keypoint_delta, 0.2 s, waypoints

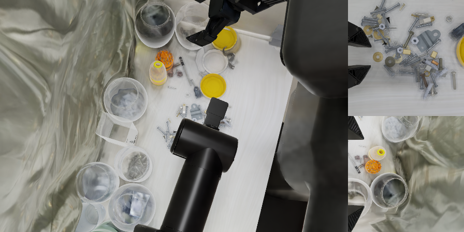R 41 781 416, -55 83 12, 16 -3 99, 103. L 66 1003 109, -3 100 7, 93 5 -37, 32. Camera 1049, 0 98 21, 100 0 0

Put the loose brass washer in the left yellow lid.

L497500502496499500505500498
